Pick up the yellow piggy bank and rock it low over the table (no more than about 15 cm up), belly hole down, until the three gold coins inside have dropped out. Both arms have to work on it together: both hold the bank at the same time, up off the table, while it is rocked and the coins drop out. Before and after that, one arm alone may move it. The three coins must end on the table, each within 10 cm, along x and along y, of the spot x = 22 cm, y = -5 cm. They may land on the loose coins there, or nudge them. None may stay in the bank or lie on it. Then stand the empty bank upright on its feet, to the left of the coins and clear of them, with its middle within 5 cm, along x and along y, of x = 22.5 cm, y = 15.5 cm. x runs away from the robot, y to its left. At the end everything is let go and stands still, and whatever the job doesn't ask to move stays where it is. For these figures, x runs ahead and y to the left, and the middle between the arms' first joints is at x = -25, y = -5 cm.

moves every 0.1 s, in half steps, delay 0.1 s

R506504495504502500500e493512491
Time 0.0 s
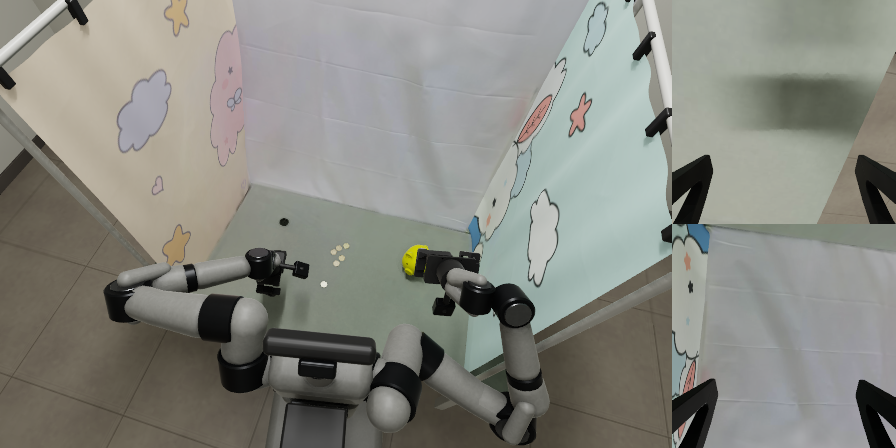C559 R567705355506563577400500508089e596728266 L458779366499600496492496400089e400690321

R524512482512508501500e473540464 L504498500
R543528462518518500500e444570435 L504498500
R555548445516526498500e416586418 L504500500
R558560436510530495500e400580417
R552558439504530496500e403562429 L504498500
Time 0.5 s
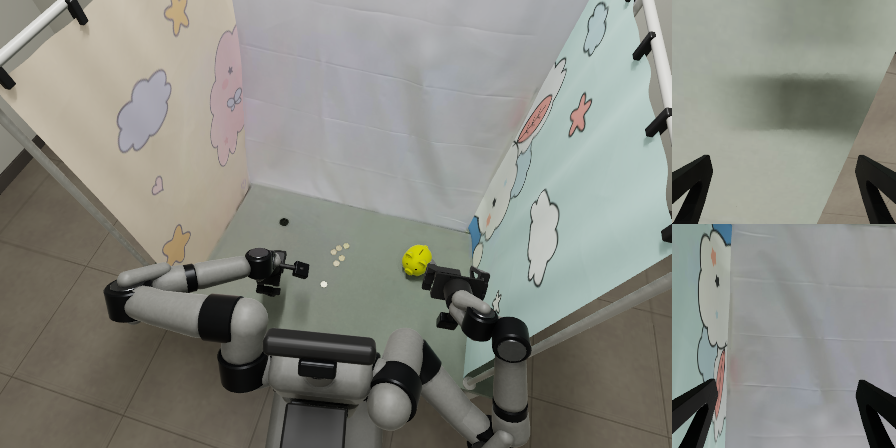C559 R576712345520552583403501522089e586739256 L458779366499600496492496400089e400690321

R536544454500522498500e429538454
R516522478498510500500e468516481
R505508493
hold
hold
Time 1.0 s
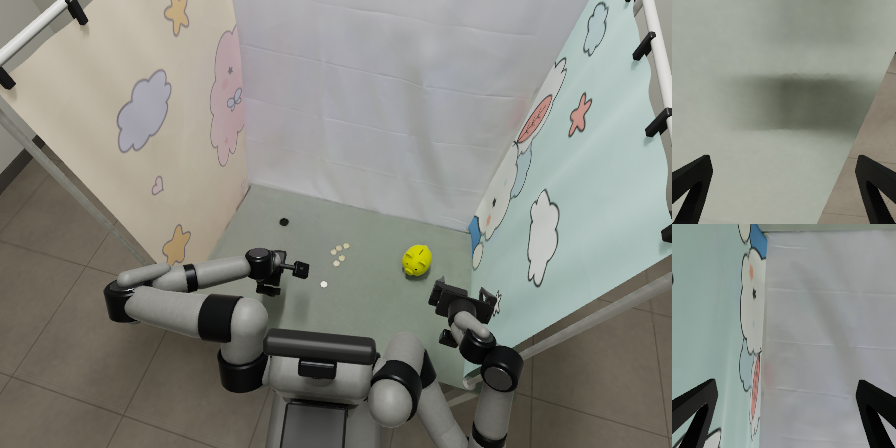C559 R580717340528552581405502531089e575746248 L458779366499600496492496400089e400690321

hold
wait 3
R504508498499502506500e494504497
R506528495498504520500e479514490
R505554489498504540500e454526482
R502572484499508556500e431538476
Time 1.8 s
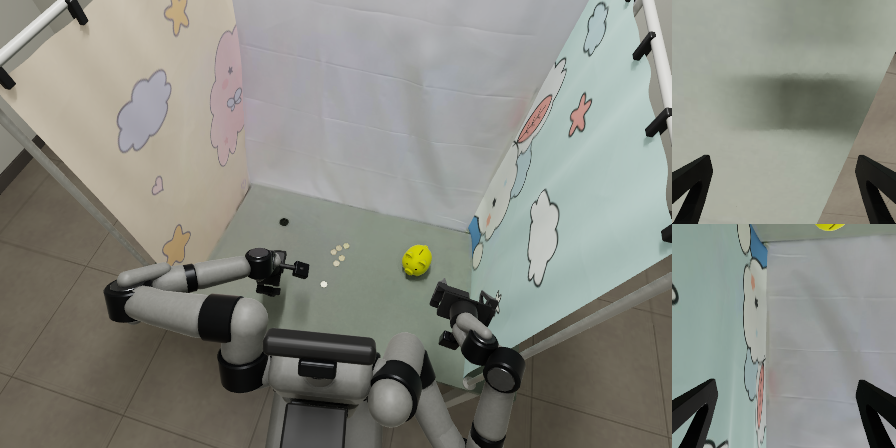C559 R581723339521557579406490532089e569749246 L458779366499600496492496400089e400690321

R502584480500512566500e415542474
R494586478505514572500e401540477
R488582477509516575500e390538480
R482572478513518573500e388530488
R482558482516520567500e393524496
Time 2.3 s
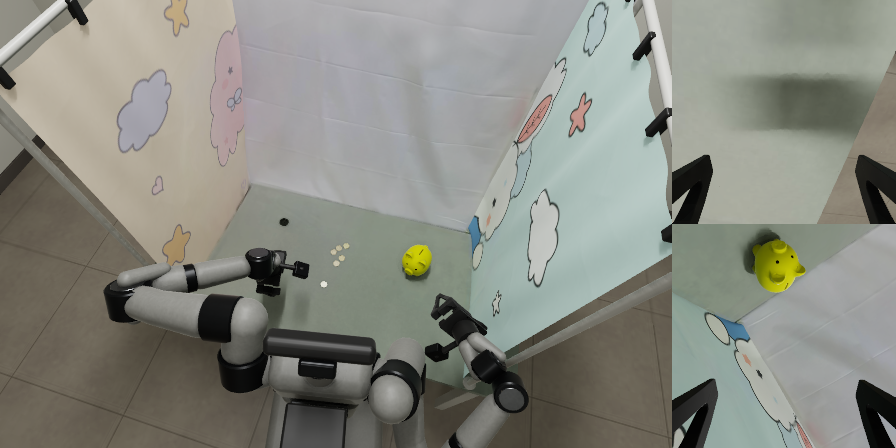C559 R578743334494559581429441538089e550757242 L458779366499600496492496400089e400690321

R485542485515518555500e408516501
R487528491514514541500e430510505
R494514497508510525500e456504504
R500506498503506512500e480500502
hold
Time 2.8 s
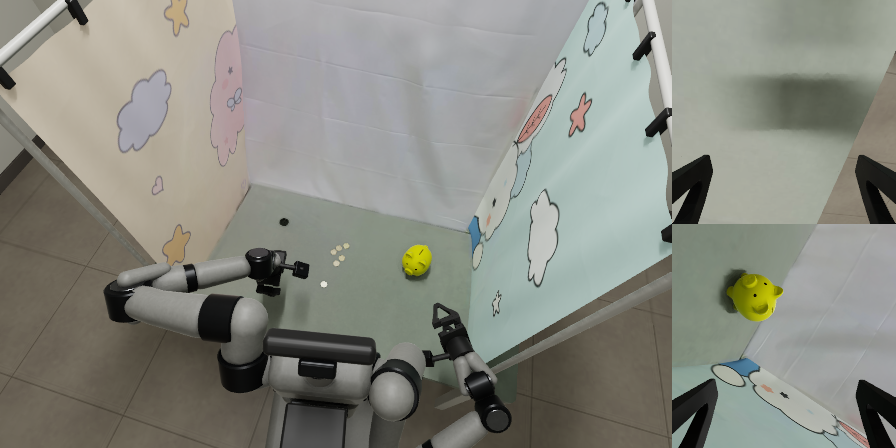C559 R575751332483546587459416536089e532761242 L458779366499600496492496400089e400690321

hold
hold
hold
R498498504502500504500e498502502
R489496511507498513500e498504502
R478492522512494525500e500506504
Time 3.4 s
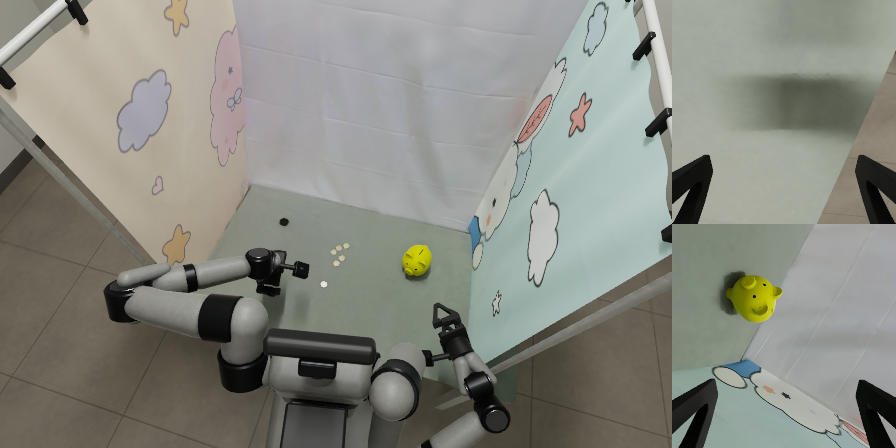C559 R574752333481544588464414535089e531761243 L458779366499600496492496400089e400690321

R467484529518488539500e503508506
R461480532519486548500e503510508
R459480534519484554500e503512510
R459478534520482558500e501512510
R459476532518480563500e501512510
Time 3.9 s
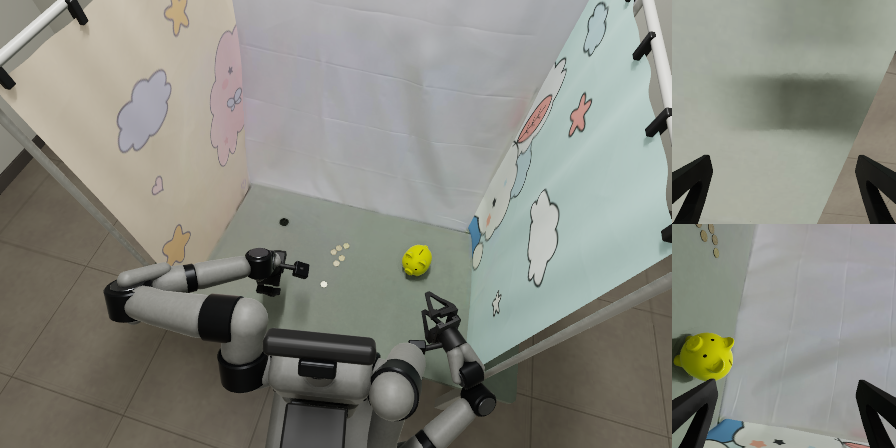C559 R562747341456513589503401516089e530764244 L458779366499600496492496400089e400690321

R458474528514478565500e501512510
R462474524512476563500e499510510
R466478519512476559500e499510510
R469482517509476551500e499508508
R475484514506480542500e501506508
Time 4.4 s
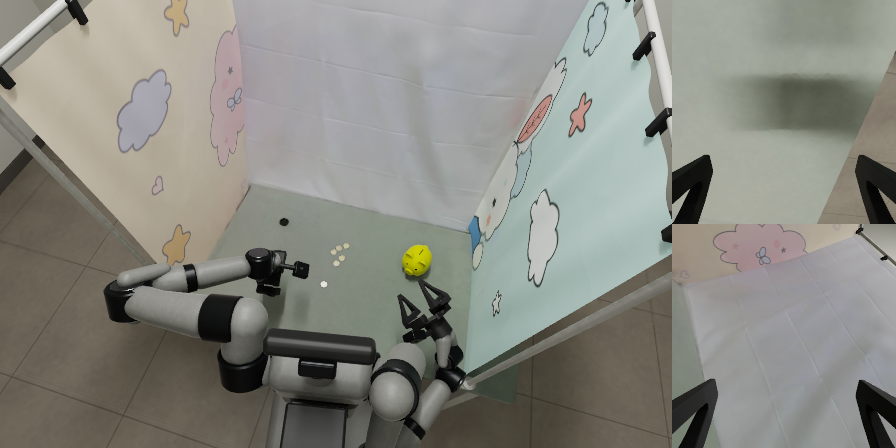C559 R552740347442476578549414510089e529766247 L458779366499600496492496400089e400690321

R481488510503484532500e500504504
R490494505502490520500e502502502
R498500502501496506500e504502502
R502504502
hold
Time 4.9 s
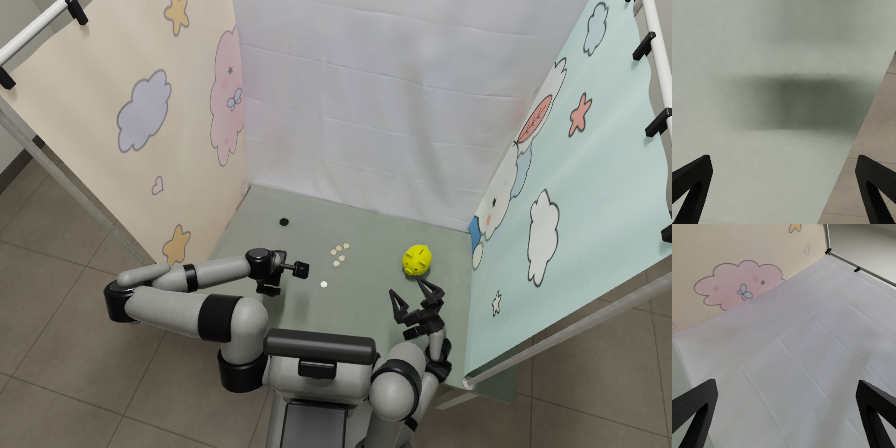C559 R549738349441463572564424513089e529767248 L458779366499600496492496400089e400690321

hold
hold
hold
hold
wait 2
L511500505500502498460
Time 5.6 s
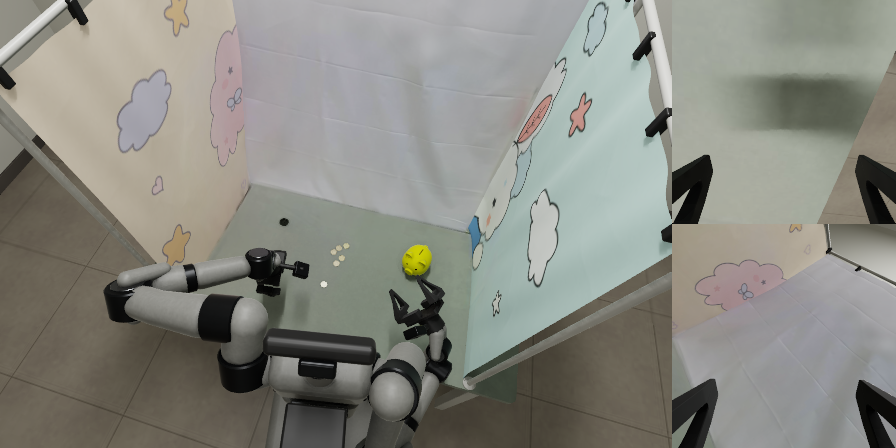C559 R549738349441463572564424514089e529767248 L458779366499600496492496400089e400690321

L523498510499504494460
L531498513501504492471
L531500509499504492491
L518502502e513488515
L519500508500502496500e515484515
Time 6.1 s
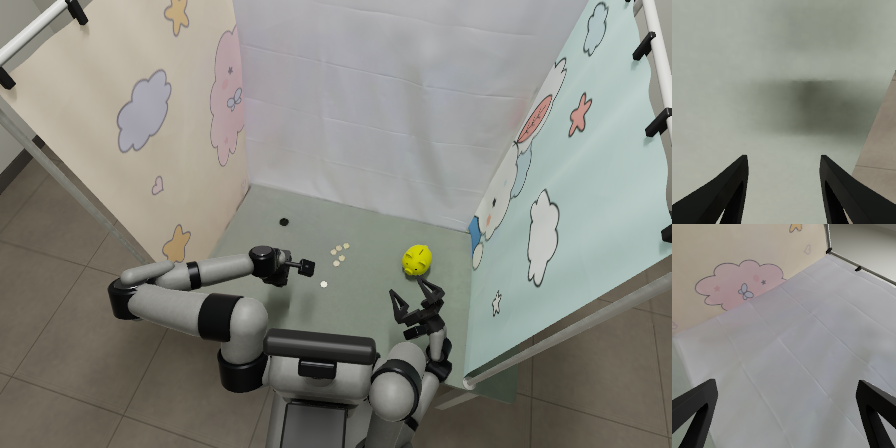C559 R549738349441463572564424514089e529767248 L464779367504600495488496401044e401691323

L524492518504504496500
L532494521503504492500
L530496515501504492500
L528498515501504492500
L529502511499504492500e514496519
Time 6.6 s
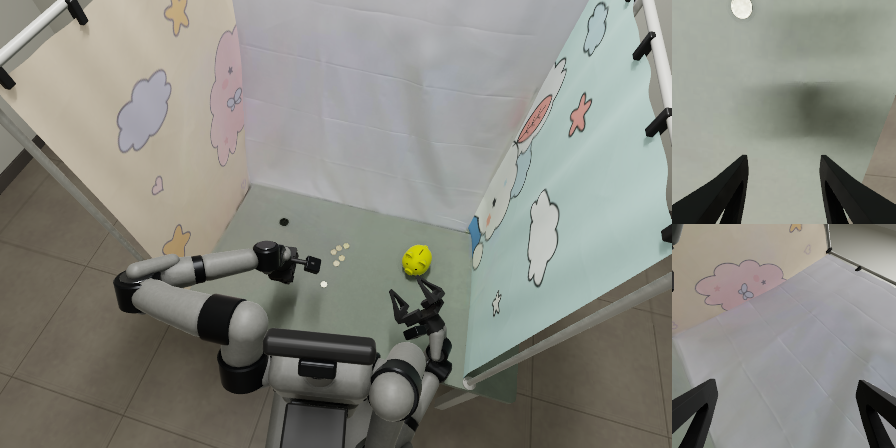C559 R549738349441463572564424514089e529767248 L470777370509600497485498401044e403691327

L529500513499502494500e516494519
L524494516502502496500
L525496514501504494500
L526498516501504494500
L530498515501504492500
